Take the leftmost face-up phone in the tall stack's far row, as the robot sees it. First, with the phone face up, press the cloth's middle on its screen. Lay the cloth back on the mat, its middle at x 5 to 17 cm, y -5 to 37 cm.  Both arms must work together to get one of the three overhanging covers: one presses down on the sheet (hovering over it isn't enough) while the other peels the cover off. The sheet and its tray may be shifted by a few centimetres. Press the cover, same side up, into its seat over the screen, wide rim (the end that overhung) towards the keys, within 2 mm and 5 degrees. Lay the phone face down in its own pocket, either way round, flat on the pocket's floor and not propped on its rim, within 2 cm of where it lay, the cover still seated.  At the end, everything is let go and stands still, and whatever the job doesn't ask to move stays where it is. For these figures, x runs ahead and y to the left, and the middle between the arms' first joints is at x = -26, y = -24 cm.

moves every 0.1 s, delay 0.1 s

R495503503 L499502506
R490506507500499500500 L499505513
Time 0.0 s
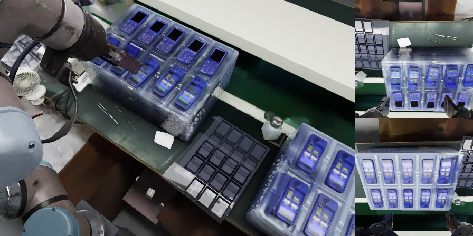C562 R603605249529588539418501558087 L473606340528588538417502556088

R476516517501497500500 L497512531
R464525526502496499500 L496519548
R447536539503493499500 L494527567
R434545548503492499500 L493533582501500500500
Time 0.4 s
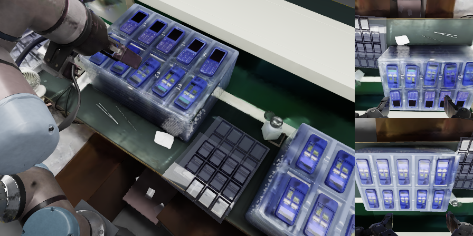C562 R598609252528587540417501556087 L472608346529588539417502556088

R424552555504491498500 L491537592
R418556559504490498500 L490539598
R415558561505490498500 L489540601
R413559562505490498500 L489541602502500500500
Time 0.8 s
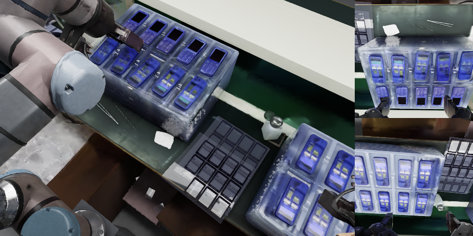C562 R581620265526586544413500550087 L471617367528588539417502556088

R412559562505490499500 L489541603
R411560562504490499500 L489541603
R410560562504489499500 L489541603
R410560562504489499500 L490541603
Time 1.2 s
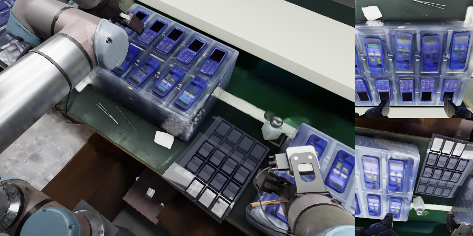C562 R561634281523584550409500542087 L468626392528587540417501556088

R410560562505489498500 L490541603501500500500
R410560562505490498500 L490542603
R410560561505490498500 L491543597
R410560561505490499500 L491544590501500501500
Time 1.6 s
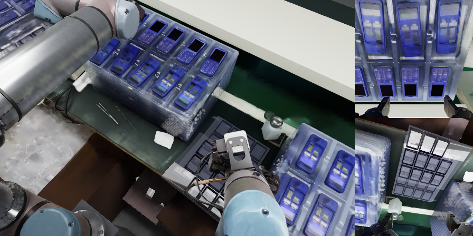C562 R540649296519582554406500534087 L466636416528587541417501556088

R412562560504490499500 L493545575
R414563560504490499500 L495546562
R423561557503492499500 L497539545
R431561554503493499500 L498532532
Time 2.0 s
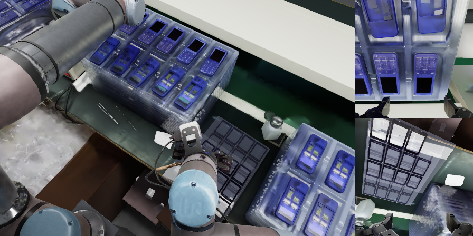C562 R519663311515580559403499526087 L465646435528587541417500556088

R440562550502495499500 L499521520
R447563547502497499500 L499513512
R453565545 L499507507
R458567544 L499504504
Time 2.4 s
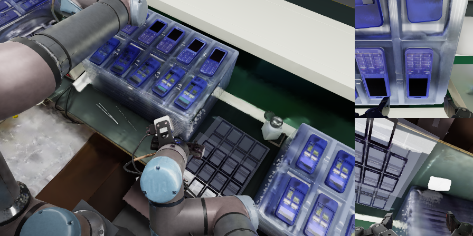C562 R504678323513578561402500521087 L464652441528587541417499556088

R463562540 L499502502
R468558536
R475545528
R481535522
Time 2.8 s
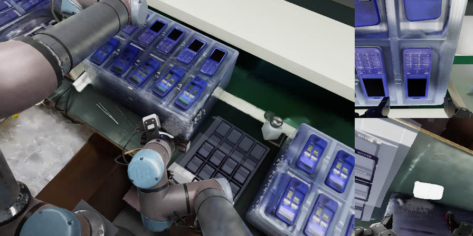C562 R495693333513578561402500521087 L464653442528587541417499556088

R488522514
R493513508
R496507505
R498504502
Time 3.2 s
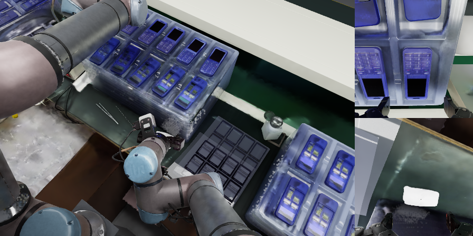C562 R491700337513578561402500521087 L464653442528587541417499556088

R499502502
hold
hold
hold
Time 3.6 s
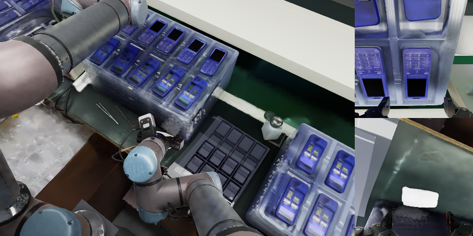C562 R491700337513578561402500521087 L464653442528587541417499556088

hold
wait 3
R499506497 L500506498500500500474
R498512495500502500500 L499511497500500499474
R497518494 L497518496501500499474
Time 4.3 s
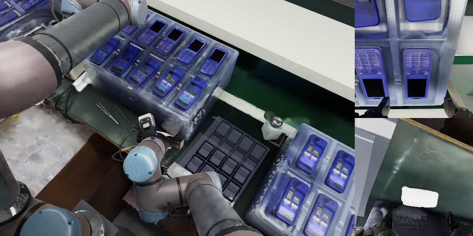C562 R491701338513578562402500521087 L464653441528587541417500556088

R497523493499503500500 L497523495
R497523495 L496525496501500500486
R498522496 L497525497
R499516498 L498523499
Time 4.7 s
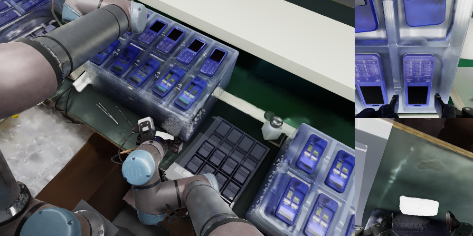C562 R490705336514578561403500523087 L463657440528586542417500556061

R500511499 L498521500
R500506499 L499515500
R500503500 L499511501
R500502500500500500460 L499507501
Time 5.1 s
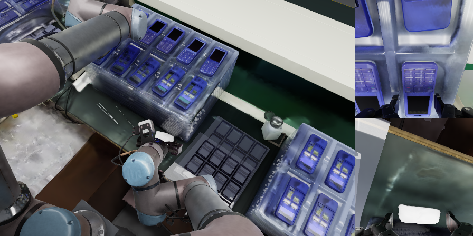C562 R490708336515578561403500524087 L463662440528586542417499556061

R500501500500500500460 L499504501
R500501500500500500460 L500503501499500500460
L500503501499500500460
R500500500500500500460 L500503501500500500460
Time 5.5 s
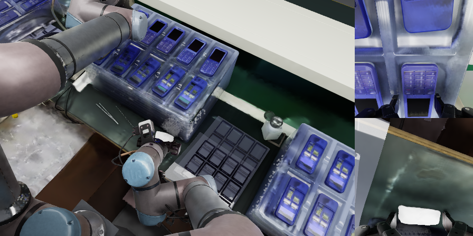C562 R490708336515578561403500524073 L463663440528586542417499556061

R500501500500500500460
R500501500500500500460 L499501501500500500460
R500501500500500500460 L499501501500500500460
L499502500500500500460
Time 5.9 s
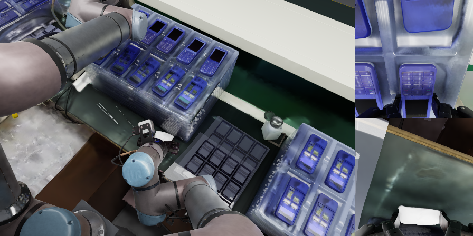C562 R490708336515578561403500524068 L463663440528586542418500557052

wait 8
R500495499 L500495500
R500489499 L500489500
R500476498 L499474498
R500464498500498500490 L499459496500501500490
R501462494500491500490 L498457480500509500490
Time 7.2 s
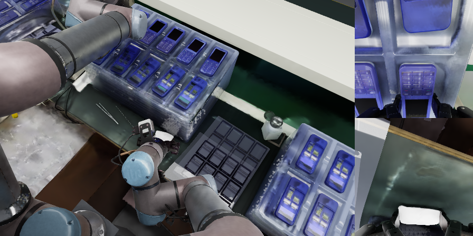C562 R490707336515578561403500524068 L463662440528587541418500557052

R501465489500483500490 L496462464500516500490
R502473480500470501490 L494473438500527501490
R503480473501459501490 L491483417500536501490
R503484467501451501490 L490490400500544502490
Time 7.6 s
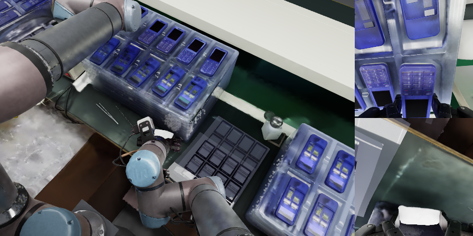C562 R490699334507579561401500511068 L462653433532587537425500566052

R503487463502446501490 L488494390501548502490
R503487461502444501490 L488497384501551502490
R503487460502443501490 L487498381501552501490
R503488461502445501490 L487498380500553501490
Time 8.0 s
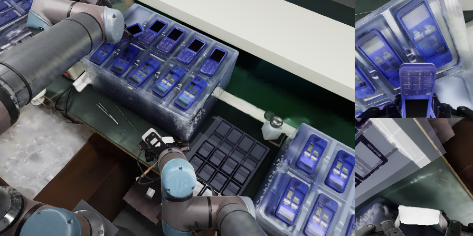C562 R491697325480579558405499468068 L459651408542588523455498590052

R503489462502447501490 L486498379500553501490
R502490467502454501490 L486498379500553501490
R502491471502460501490 L486499379500553501490
R501492478502470501490 L487505385500550501490
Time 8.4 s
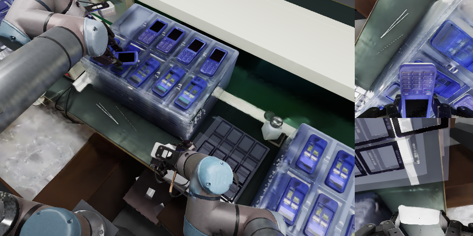C562 R492695316457579544428499430068 L456651379546589502498498600052

R501493484501478501490 L489511392500547501490
R501494491501486501490 L494525409500538501490
R501495495501492501490 L498537423500530501490
R501496498501496500490 L503555441500521501490
